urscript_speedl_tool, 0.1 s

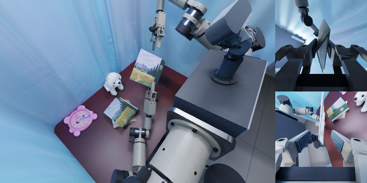R 108 427 600, -10 62 -78, -34 71 61, 54. L 87 561 430, 9 -61 78, -34 72 60, 22. Camera 821, 0 83 56, 100 0 0

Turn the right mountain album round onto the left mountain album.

speedl(in_tool([0.001, 0.007, 0.058, 0.00, 0.00, 0.00]), a=5) # right
rq_move(71) # right
speedl(in_tool([0.000, 0.000, 0.000, 0.00, 0.00, 0.00]), a=5) # left
rq_move(255) # left
